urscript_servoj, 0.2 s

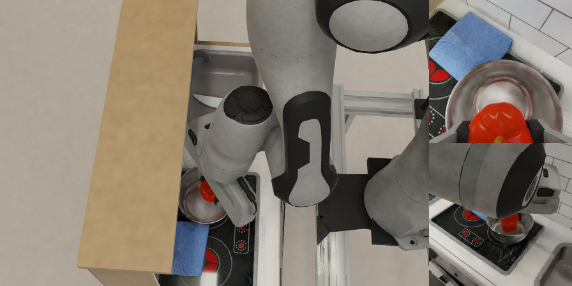R joints -14 25 4 -162 -25 198 24, 361 3 76, 19 12 -97, 57 -82 1, 43. Camera 333 351 1033, 3 -42 -91, -100 -7 0
servoj([-0.2455, 0.4291, 0.0624, -2.8328, -0.4386, 3.4500, 0.4185])
rq_move(115)

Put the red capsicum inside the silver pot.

servoj([-0.2135, 0.5314, 0.0398, -2.7797, -0.4152, 3.5146, 0.3962])
rq_move(125)
